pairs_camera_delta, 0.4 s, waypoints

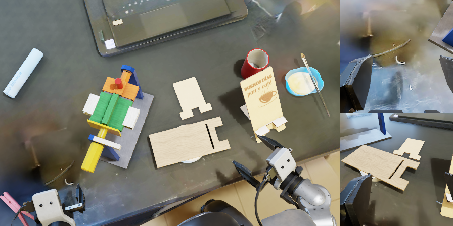R 182 88 889, -69 -54 49, 70 -67 25, 80. L -246 180 875, -18 -57 80, 97 -26 4, 74. Camera 979, 0 -30 -95

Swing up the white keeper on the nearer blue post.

L: position x=+30 y=-23 z=+0 rotation rx=+9.5 ry=-1.2 rz=+4.7 grip=-23
